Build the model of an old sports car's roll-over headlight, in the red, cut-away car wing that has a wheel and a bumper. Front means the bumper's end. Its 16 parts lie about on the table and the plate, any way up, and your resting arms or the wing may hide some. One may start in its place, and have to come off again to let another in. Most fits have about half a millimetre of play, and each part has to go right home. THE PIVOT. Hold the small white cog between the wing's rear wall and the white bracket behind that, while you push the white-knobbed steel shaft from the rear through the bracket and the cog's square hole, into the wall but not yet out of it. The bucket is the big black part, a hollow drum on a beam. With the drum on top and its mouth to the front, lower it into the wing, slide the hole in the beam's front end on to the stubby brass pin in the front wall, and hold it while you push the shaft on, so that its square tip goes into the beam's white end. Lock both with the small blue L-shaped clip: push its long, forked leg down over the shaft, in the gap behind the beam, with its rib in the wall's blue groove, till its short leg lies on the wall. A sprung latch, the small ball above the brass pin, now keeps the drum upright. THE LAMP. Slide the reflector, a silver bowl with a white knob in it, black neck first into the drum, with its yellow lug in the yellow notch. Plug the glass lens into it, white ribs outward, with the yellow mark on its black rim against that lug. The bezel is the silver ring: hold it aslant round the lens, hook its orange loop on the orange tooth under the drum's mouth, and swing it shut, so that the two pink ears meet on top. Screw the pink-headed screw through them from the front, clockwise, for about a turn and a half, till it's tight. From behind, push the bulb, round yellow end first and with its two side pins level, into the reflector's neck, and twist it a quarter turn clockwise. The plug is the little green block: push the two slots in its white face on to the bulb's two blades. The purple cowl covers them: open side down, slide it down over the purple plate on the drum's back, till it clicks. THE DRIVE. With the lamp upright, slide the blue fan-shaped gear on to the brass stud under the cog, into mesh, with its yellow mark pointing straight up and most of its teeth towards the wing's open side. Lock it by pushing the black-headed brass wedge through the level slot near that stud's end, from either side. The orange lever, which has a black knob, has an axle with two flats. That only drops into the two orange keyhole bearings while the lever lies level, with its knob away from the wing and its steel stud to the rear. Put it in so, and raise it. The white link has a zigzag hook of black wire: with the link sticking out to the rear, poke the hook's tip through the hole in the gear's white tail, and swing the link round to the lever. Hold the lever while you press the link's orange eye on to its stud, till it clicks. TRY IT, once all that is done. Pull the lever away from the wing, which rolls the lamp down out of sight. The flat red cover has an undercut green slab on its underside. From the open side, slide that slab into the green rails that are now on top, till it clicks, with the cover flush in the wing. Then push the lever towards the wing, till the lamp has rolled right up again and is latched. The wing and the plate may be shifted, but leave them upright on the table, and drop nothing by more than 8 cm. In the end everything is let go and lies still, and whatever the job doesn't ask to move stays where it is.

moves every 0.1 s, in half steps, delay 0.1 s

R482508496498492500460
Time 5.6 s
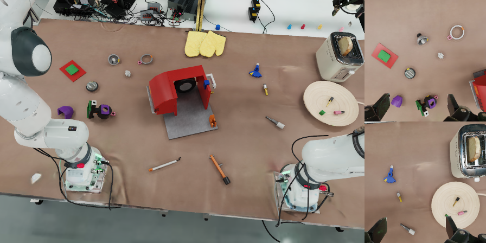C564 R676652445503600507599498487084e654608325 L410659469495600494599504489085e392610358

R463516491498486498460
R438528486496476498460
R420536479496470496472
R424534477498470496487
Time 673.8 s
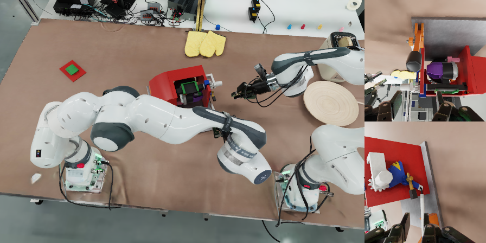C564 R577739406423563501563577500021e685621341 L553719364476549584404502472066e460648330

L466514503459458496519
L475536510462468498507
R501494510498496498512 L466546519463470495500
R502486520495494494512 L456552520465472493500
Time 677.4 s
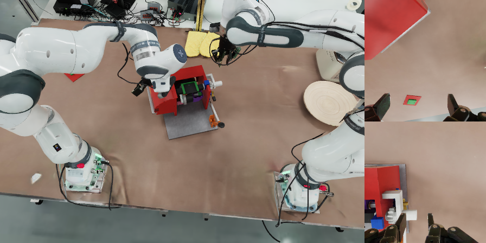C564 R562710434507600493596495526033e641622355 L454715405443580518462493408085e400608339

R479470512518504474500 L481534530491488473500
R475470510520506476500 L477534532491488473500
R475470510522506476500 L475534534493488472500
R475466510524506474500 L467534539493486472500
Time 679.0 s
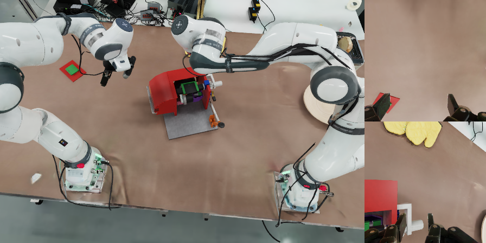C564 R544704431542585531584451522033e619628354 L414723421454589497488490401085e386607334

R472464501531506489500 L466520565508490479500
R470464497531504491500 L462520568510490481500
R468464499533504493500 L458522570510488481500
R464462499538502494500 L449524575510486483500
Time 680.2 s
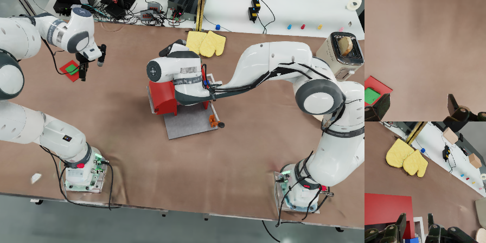C564 R526700426545561565577437506033e606633348 L383729433469594490509492401085e383607337

R475464490536500503500 L449530595511484489500
R473464488537498505500 L445532598511482487500
R471462489539498506500 L443536600511480487500
R469460489543496508500e481496468 L435538602513478485500
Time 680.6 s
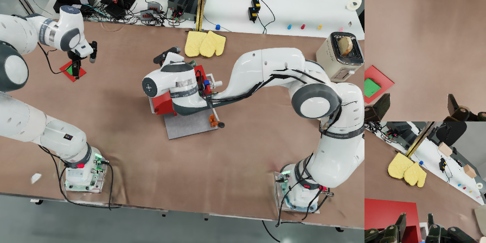C564 R520699424543552574577436500033e603634345 L373731438472595488516493402085e383607342

R477464490537498507500e485496471 L445536598511482487500
R473464488537496509500 L437538598513480489500
R467462487539494512500 L433540601513478489500
R463460487541494514500 L423542606515476489500
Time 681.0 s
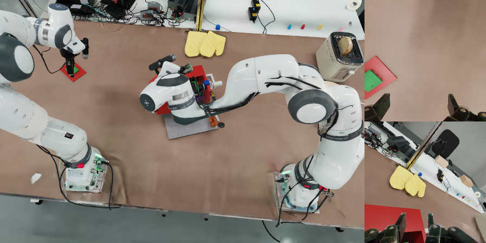C564 R515698421539543581578438495033e600635343 L365734442477597487524492403085e384608348

R471464491535494513500 L433538599513480491500
R471464489535494513500 L425542599515478491500
R469462487538494515500 L423546602515476491500
R464460485540492516500 L413550604517472490500
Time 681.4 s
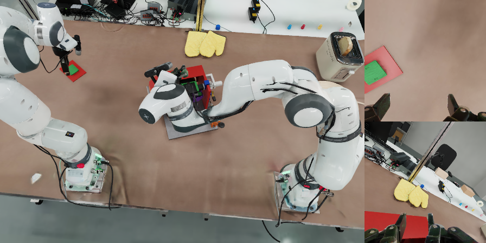C564 R509698419533533588581441492033e597636341 L356737447484598486533492406085e385610356

R473462486534494515500 L423546596516478495500
R468462485534492517500 L419552598518474494500
R462460483538490521500 L417558598519468492500
R460458484538490523500 L415560598521466492500
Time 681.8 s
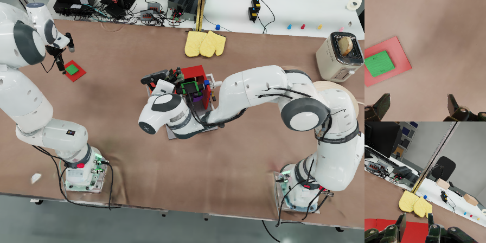C564 R503697416527524593584446489033e595638339 L347741452490599487544493410085e385613364

R452462476543486526500 L405570597522460494500
R449462475543486528500 L406574595522460494500
R456462478539488527500 L418570588520464496500
R458462480534488525500 L433566581520470498500
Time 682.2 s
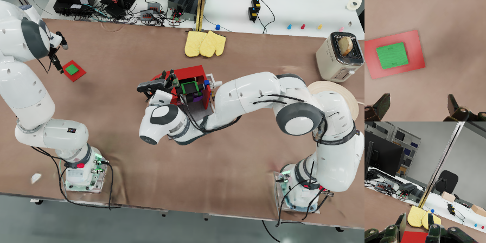C564 R495697413518511598589456488033e591641337 L339747457498600491559494419085e383617372

R462460483532488525500 L448558571518474500500
R465458487530488525500 L460550566518478500500
R469458489526490524500 L463542560518480502500
R477460492522494520500 L465536557516482503500
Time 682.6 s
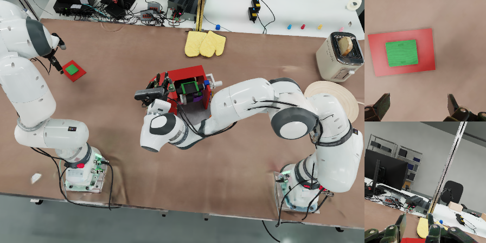C564 R488697410510499600593465491033e588644335 L335753460502600494567494426085e382620378

R481460494520496518500 L465532553514486505500
R484458496520496518500 L465528551513488505500
R482458496518496520500 L465528551513488505500
R480460496518494520500 L465528551513488505500
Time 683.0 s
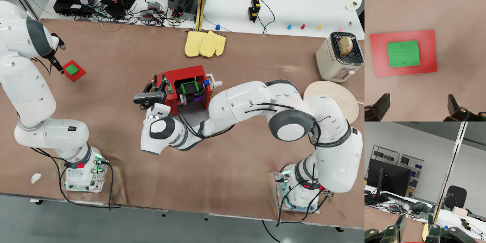C564 R486697408507495600594468492033e587645334 L335753461502600494568494427085e382620378

R479460494518494520500 L467528551513488505500
R484462496516496519500 L467528551513488505500
R490462499513498515500 L467528551513490505500
R494462501511500513500 L467528551513490505500
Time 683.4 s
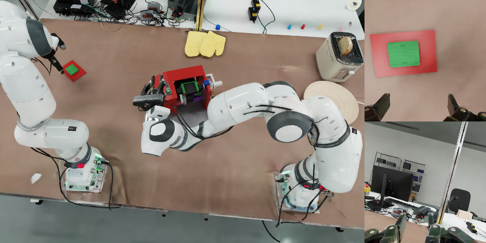C564 R484697407504492600596471494033e586646334 L335753461502600495568494427085e381620378

R496460502511502513500 L465526551513490505500
R498460502511502513500 L465526551513490505500
R498460502511502513500 L465526551513490505500
R498460502511500513500 L464528550513490505500
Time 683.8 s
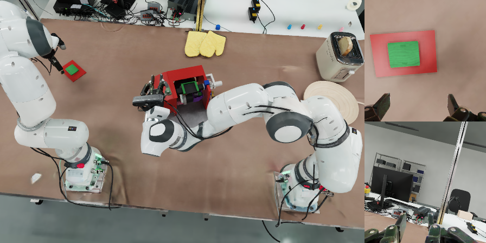C564 R483697407504491600596472493033e586647334 L335753461503600495568494427085e381620378

R498460502509500513500 L466528549513490505500
R498460502509500513500 L468528541511492505500
R498462502509500513500 L471526537509492505500
R498462502509500513500 L475524534509494505500
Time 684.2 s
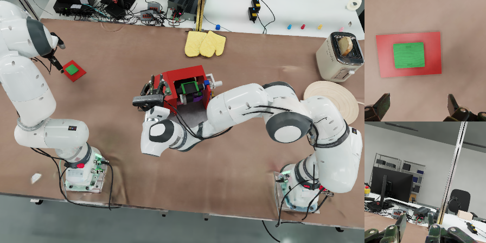C564 R483696407504491600596472493033e586647334 L334754463502600497569496428085e381621379

R498462502509500511500 L475524532509494505500
R498462502509500511500 L477524532509494505500
R498462502509500511500 L477524530507494505500
R498462502509500511500 L477524530507494505500
R498462502509500511500 L477524530507494505500
R498466500509500511500 L477524530507494505500
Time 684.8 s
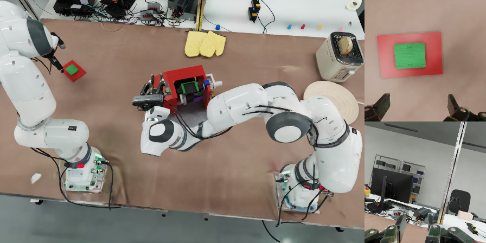C564 R483695407504490599596473493033e586647334 L334754463502600497569496428085e381621379

R500476500507500507500 L477522530507494505500
R500486498 L475522530507494505500
R502492498 L478522526506494503500
R502492498 L482518524506494503500
